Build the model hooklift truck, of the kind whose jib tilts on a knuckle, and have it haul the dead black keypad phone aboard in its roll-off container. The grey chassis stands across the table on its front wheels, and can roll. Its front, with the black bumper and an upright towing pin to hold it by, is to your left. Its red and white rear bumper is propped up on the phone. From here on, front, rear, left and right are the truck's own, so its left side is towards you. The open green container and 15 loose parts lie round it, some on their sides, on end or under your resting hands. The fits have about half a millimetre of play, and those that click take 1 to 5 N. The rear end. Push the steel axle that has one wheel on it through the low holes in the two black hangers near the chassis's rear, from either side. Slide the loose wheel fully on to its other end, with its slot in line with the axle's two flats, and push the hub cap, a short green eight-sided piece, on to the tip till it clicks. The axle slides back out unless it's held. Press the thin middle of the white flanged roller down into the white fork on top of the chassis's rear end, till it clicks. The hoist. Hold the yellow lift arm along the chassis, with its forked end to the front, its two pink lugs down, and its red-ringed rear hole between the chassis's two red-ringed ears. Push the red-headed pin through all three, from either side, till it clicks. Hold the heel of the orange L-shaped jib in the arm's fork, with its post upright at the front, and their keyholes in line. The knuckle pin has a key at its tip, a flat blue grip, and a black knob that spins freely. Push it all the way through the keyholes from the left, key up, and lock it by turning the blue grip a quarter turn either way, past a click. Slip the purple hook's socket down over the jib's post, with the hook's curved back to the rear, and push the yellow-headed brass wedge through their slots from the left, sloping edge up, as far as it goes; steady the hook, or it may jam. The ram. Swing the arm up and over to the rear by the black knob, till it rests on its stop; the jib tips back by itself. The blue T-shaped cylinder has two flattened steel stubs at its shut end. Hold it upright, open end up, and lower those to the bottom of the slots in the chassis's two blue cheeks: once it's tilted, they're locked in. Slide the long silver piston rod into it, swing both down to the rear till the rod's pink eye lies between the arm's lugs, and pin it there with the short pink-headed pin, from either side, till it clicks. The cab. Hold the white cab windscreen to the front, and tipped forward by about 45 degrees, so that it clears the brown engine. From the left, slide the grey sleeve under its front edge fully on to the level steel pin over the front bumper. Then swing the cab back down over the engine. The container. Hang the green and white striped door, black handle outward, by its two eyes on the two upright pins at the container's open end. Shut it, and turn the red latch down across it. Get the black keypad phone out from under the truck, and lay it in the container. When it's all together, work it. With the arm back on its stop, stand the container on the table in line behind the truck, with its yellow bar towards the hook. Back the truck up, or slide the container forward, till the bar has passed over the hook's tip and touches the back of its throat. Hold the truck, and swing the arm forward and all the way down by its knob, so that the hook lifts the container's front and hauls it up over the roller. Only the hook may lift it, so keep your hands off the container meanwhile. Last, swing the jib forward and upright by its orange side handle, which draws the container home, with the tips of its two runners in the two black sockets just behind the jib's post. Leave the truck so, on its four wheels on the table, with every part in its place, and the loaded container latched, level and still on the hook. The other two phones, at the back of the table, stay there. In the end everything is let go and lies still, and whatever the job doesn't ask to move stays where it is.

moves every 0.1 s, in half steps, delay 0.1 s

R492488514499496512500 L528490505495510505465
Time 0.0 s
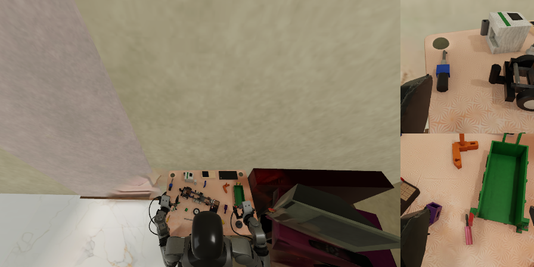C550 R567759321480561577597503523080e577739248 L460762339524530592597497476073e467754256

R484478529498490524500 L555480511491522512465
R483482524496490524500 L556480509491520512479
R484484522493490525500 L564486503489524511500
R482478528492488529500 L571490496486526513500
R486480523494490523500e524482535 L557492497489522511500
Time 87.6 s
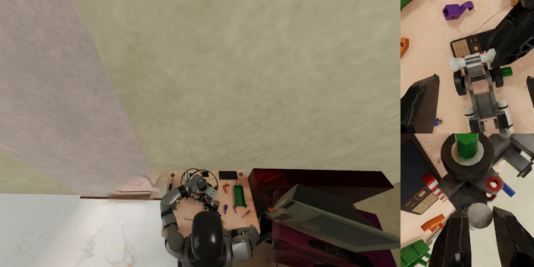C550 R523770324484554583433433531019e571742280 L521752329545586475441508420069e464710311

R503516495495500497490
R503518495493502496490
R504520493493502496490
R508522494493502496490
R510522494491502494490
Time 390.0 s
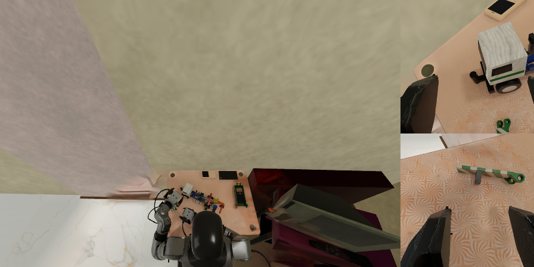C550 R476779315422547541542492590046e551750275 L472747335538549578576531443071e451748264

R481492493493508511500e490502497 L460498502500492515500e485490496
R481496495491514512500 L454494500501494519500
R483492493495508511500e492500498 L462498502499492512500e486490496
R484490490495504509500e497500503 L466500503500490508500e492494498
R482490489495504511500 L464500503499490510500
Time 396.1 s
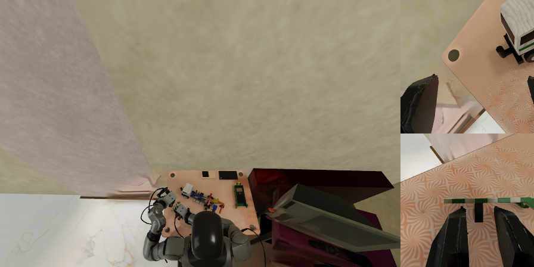C550 R465784322424544547552499585009e540743289 L461744334529556577564548440071e444742263

R498500499500500500491
R499500498500500500495
R500500500500500500495
R502500501500500500495
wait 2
R514474495
R527446491501498498495
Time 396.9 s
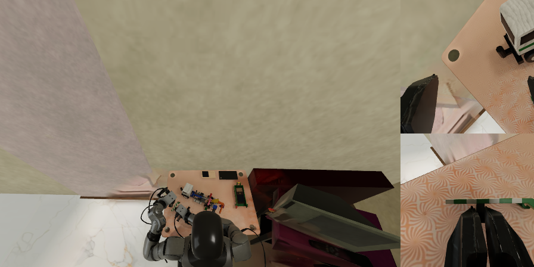C550 R466782322424544548552497585005e544741291 L461744334529556577564548440071e444742263

R542432484499492498495
R541430478496486499495
R552428477495484497495
R560422477497484497495
R568416477497482497495
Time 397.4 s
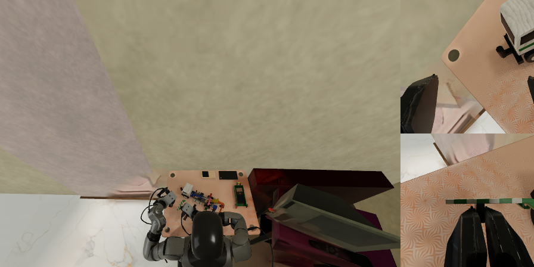C550 R480767319422548541544494590006e559734296 L461744334529556577564548440071e444742263

R570412478497482497495
R566422478494488498495
R564440484492494498495
R547460488494498500495
R553468496494504500495
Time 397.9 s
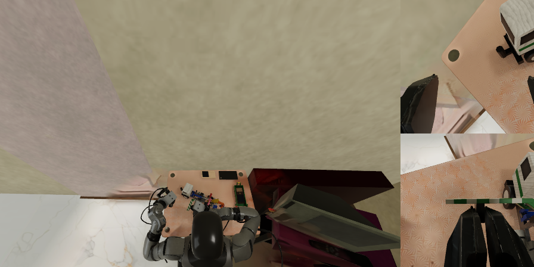C550 R493755317421551535538495593006e574723297 L461744334529556577564548440071e444742263

R563472498492508500495
R570474502490510497495
R565474497490510499495
R571476498488510497495
R565480499490510497495
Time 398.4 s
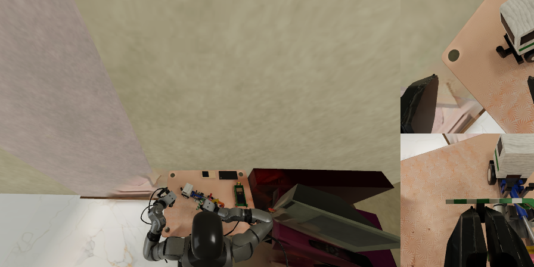C550 R509750316426556536543499590006e585713289 L461744334529556577564548440071e444742263

R565480499490512497495
R569482498490514497495
R570484502490514497495
R568486502490514497495
R572488503490516497495
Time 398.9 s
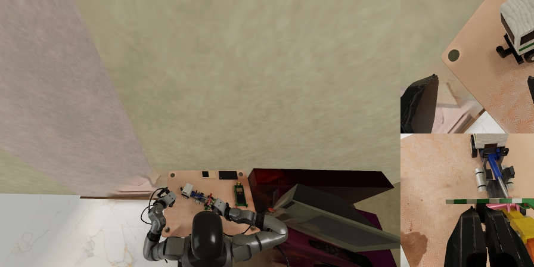C550 R527748315433563539552503585006e592698275 L461744334529556577564548440071e444742263

R576490504491516495495
R576492504491518495495
R581496507489520495495
R585502506489522495495
R587508507488526492495
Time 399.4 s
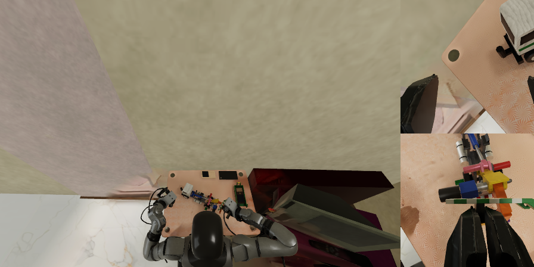C550 R541747314440569540560506580006e591687266 L461744334529556577564548440071e444742263

R591512508488528491495
R589516507489530489495
R592524506489532489495
R592532504489534489495
R581530505490532489495
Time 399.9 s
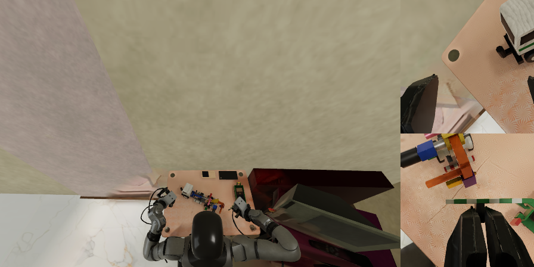C550 R559752314454577543575508565006e589683263 L461744334529556577564548440071e444742263

R576540504491534487495
R574552503490538485495
R562546502491532487495
R553552502492532485495
R548562500492534485495
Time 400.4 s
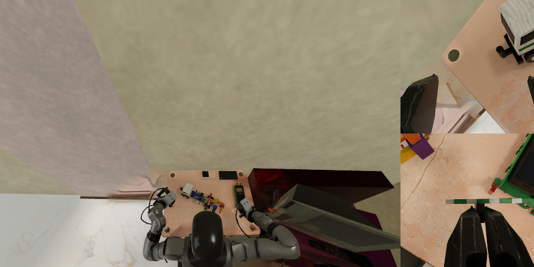C550 R568762314468583546587506549006e591688265 L461744334529556577564548440071e444742263

R542562499491532487495
R535554501493528488495
R524548502497522489495
R519544499496518491495
R521530499498514491495
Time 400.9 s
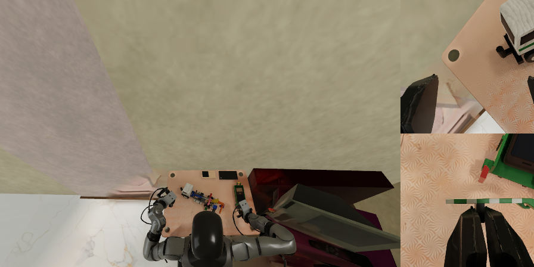C550 R569774314478586547593504537006e593696269 L461744334529556577564548440071e444742263

R529518506498510491495
R535514507500508494495
R537512508499506496495
R533510507499506496495
R533510507499506496495
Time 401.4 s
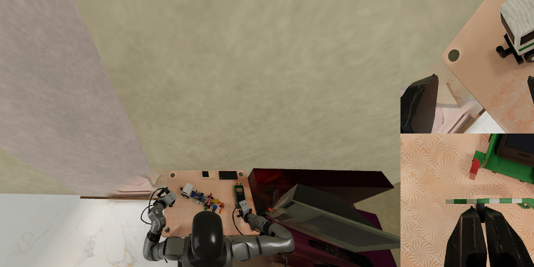C550 R571776315481586547594503534006e594699270 L461744334529556577564548440071e444742263

R531508508499504496495
R533508509500504494495
R528506505500504494495
R524502502502504494495
R520500501
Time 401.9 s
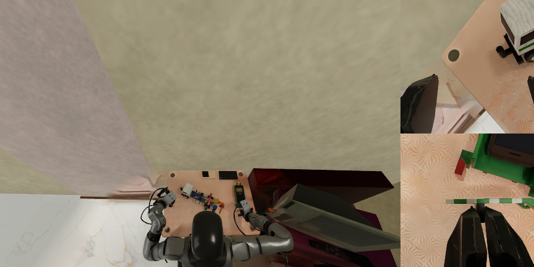C550 R573778316481586547594503534006e594700270 L461744334529556577564548440071e444742263

R520498501
R520498501
R520500501
R516500500
R512498501
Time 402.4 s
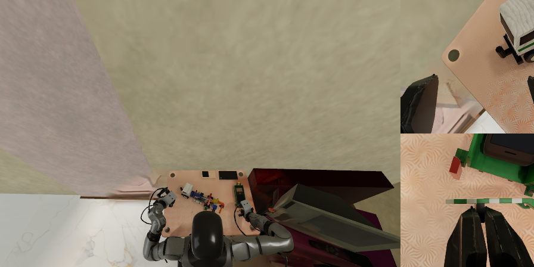C550 R575778316483587547595501533006e594700270 L461744334529556577564548440071e444742263

R506498502
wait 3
R501500504
R502500509
R501500513
R496500515498500501495
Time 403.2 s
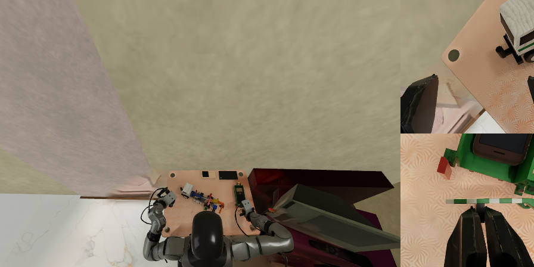C550 R576778318484587547595499532006e594700271 L461744334529556577564548440071e444742263

R496500515
R496500514
R496500507
R495500505
R495500503
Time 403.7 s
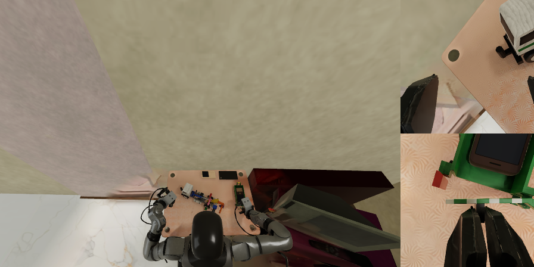C550 R577778320485587546595500532006e594701272 L461744334529556577564548440071e444742263

R495500503
R495500503
R495500503
R495500503
hold
hold
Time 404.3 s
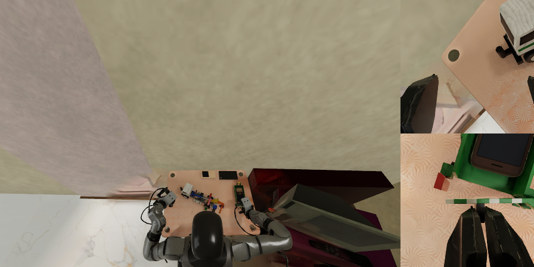C550 R576778320484587547595500532006e594701272 L461744334529556577564548440071e444742263

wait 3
R500504500
R500506500
R500506500
R502506499
R501508498
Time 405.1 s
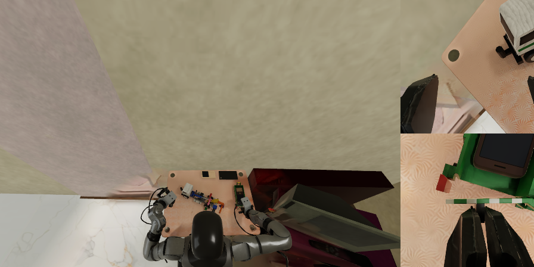C550 R575779320483587547595501532006e594702272 L461744334529556577564548440071e444742263

R502510499
R503512497
R502510494
R501506496
R501504496
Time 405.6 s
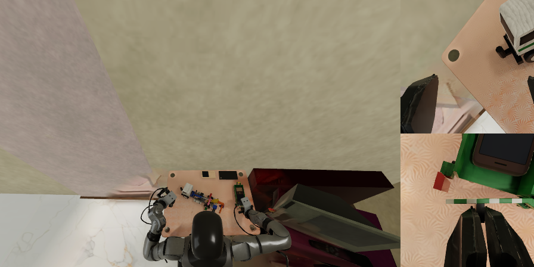C550 R576780321483587547595501531006e594703272 L461744334529556577564548440071e444742263

R501502496
R501502496
R503502497
R503502497
R501502496
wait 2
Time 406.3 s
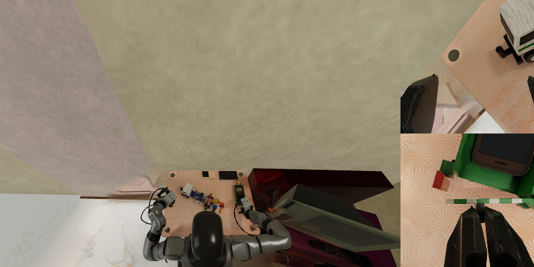C550 R576780320484587547595501532006e594703272 L461744334529556577564548440071e444742263

hold
hold
R499500504498508499495
R498502508500518500495
R495502511500526500495
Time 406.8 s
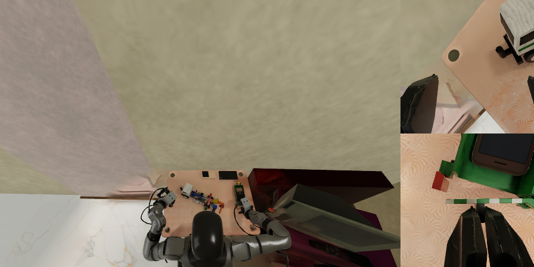C550 R576781321488587547596499527006e594704273 L461744334529556577564548440071e444742263

R492498512501528502495
R492498512501528502495
R492496514501528502495
R492496514501528502495
R492496514501528504495
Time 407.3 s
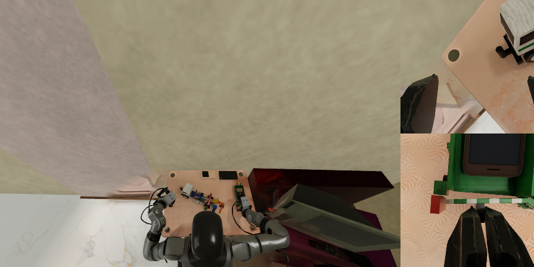C550 R576781322498587549600499506006e593706274 L461744334529556577564548440071e444742263

R492496512501520504514
R494496509501510502510
R494496507501502502507
R492496508
R492496506
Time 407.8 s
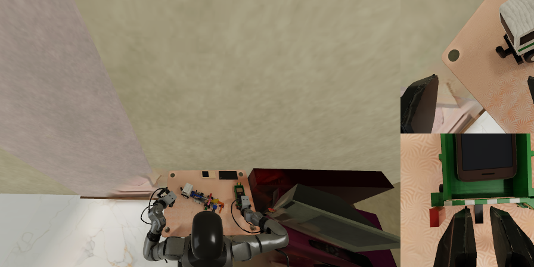C550 R576781323501587549600499500015e593707275 L461744334529556577564548440071e444742263

R492496506
R495498505
R495498503
R497490495506500500500
R498480491515500500500
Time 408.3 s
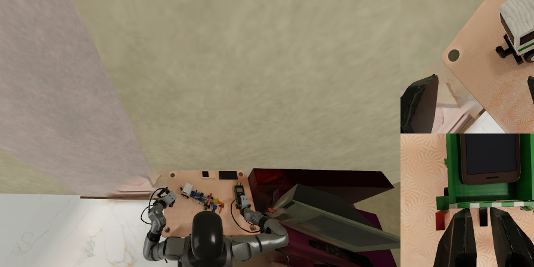C550 R575780323500587549600500500015e593706274 L461744334529556577564548440071e444742263

R498464485525500500500
R498454483532498498500
R494464490523498500500
R492482500512496501500
R496496501
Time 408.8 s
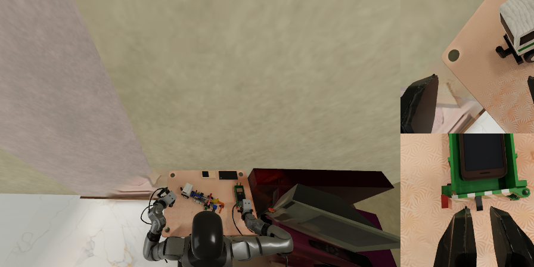C550 R575774321500579562600501499015e594702269 L461744334529556577564548440071e444742263

hold
R503500497
R503500497
hold
hold
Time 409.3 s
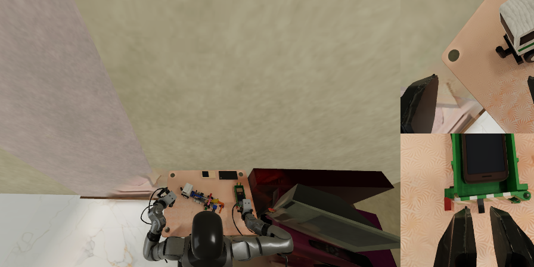C550 R575774321500578562600500500015e594701269 L461744334529556577564548440071e444742263

hold
hold
R504502485488492505491
R507502473476484512491
R511518476476488512500
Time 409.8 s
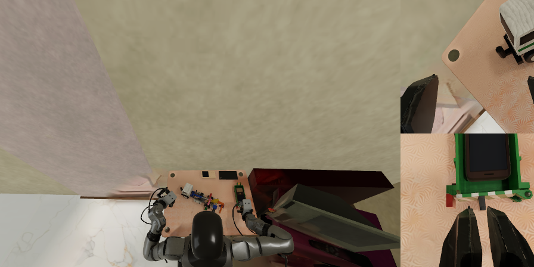C550 R575774318493582556600504507003e594701269 L461744334529556577564548440071e444742263

R506536487483494510500
R501532502493498504500
R504522509
R502508515
R499504518
